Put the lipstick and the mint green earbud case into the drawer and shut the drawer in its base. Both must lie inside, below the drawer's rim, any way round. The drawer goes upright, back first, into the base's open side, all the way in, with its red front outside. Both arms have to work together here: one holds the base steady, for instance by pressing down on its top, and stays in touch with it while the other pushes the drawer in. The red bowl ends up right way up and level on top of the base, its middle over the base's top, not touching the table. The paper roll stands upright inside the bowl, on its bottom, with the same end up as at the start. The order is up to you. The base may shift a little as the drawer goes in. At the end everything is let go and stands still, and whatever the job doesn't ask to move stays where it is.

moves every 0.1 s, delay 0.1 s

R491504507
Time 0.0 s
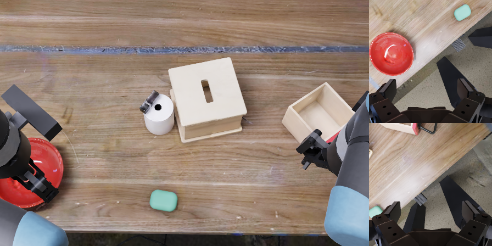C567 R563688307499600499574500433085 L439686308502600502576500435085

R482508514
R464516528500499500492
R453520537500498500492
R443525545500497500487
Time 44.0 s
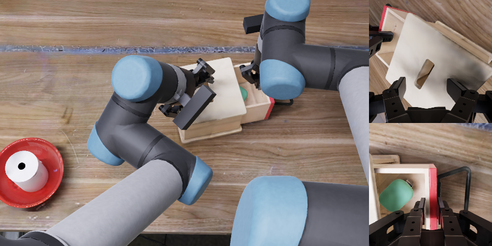C567 R547740381500600499598500521016 L511729370539585535437553442059

R492498498501500500514
R496498499500500500509
R498492500500500500509
R499486500
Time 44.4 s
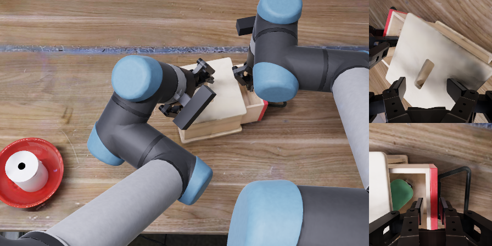C567 R545740380500600499598500521025 L511729370539585535437553442059

R500476500
R501469500501500501500
R512478503500500506494
R522492505499500510494
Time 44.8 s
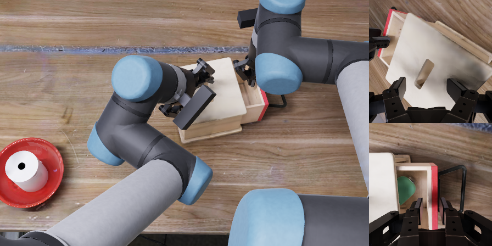C567 R546732380498600499598502521024 L511729370539585535437553442059

R540508509497500516484
R549514510496500520489
R550523510496500520483
R543527509497500518492
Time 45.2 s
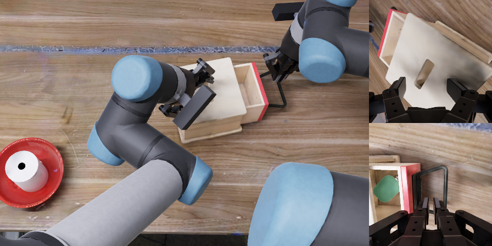C567 R561736384476597494595525520007 L511729370539585535437553442059

R525537505499500510493
R514543503499500505500
R499537499
R494526499
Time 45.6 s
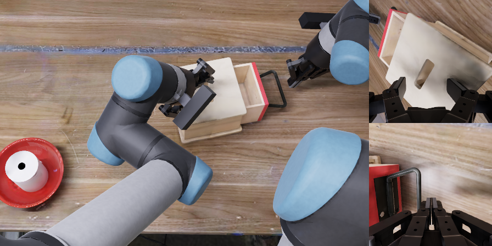C567 R568750385467594492592534520001 L511729370539585535437553442059

R487511497
R484504496
R478498494
R474496494
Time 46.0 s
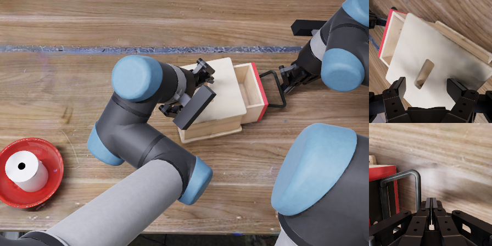C567 R563752384467594492592534520001 L511729370539585535437552442059

R468497494
R466497493
R470498494
R476497495
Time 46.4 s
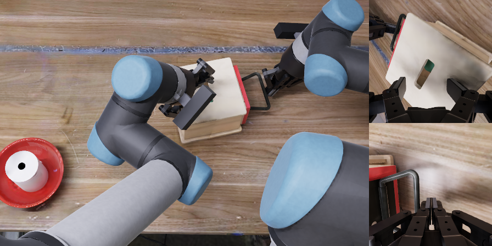C567 R552752382467594492592534520001 L511729370539585535437552442059

R484498497
R487498497
R493498498
R496498499
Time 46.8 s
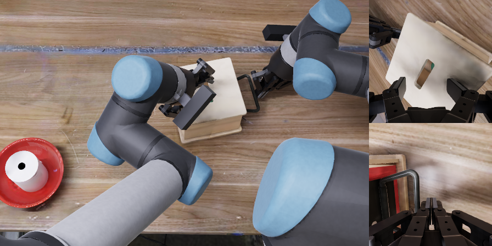C567 R548752381467594492592534519001 L511729370539585535437552442059

R498498499
R498498499
R498498499
R498498500
R498498500
R498498500
R498498500
R499498500
R499499500
hold
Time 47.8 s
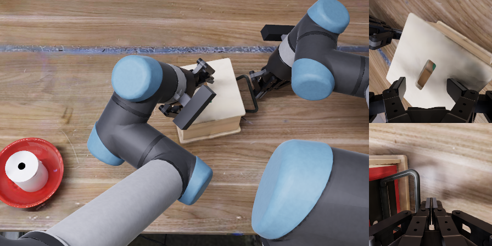C567 R547751381467594492592534520001 L511729370539585535437552442059

hold
R509495501 L505491504
R517490503 L510482508
R522474502502500495520 L504476508499500502500
R521462501503500491520 L493477504497500504500
R522442499504500484540 L467479493492500509500
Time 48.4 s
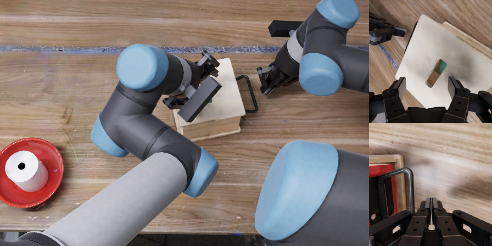C567 R553744381471596494593529520015 L512723372537587533436550441059

R523432498503500482538 L447481486487499513500
R521431498504500481540 L427484479484499517494
R519439498503500484540 L421486477482499519494
R514456499503500488540 L417490475482499520491
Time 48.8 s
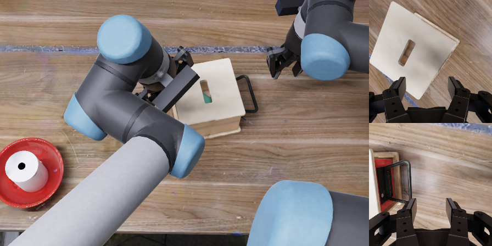C567 R560721380492600498597508521054 L490718365519597515429524433054

R511467500502500491531 L417493475482499521500
R506483500501500495519 L417499476482499521494
R503492501500500498507 L417503476482499521500
R501498501 L422517477483499519494
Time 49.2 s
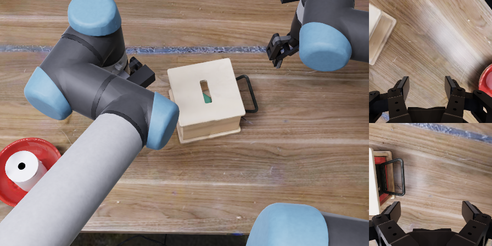C567 R563713380500600499598500521085 L460718355492599491429488431048

L426528478484499518500
L438536482486499515495
L448537485488499513500
L464530489492500509500
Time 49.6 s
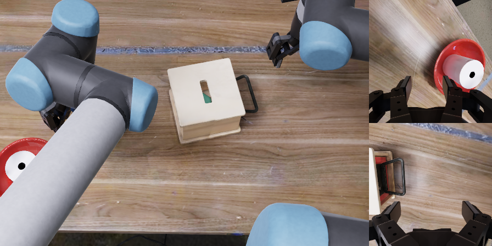C567 R563713380500600499598500521085 L437729347474593473434462435043

L474522492494500507500
L487510496497500503500
L493505498
L498501499
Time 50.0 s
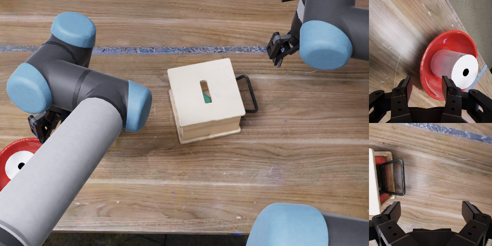C567 R563713380500600499598500521085 L431735345469589468437455437042

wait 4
L499510500
L500520501
L497531497
L494534494
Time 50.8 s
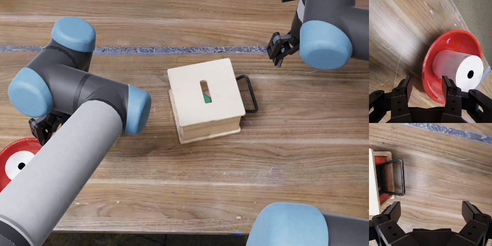C567 R563713380500600499598500521085 L431741345469589468437455437042

L492529492
L493521494
L495512496
L497508498
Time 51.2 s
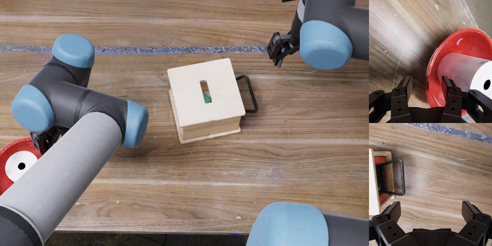C567 R563713380500600499598500521085 L428749343469589468437455437042

L499503499
L499502499
L500500499500500500460
L500500500500500500460
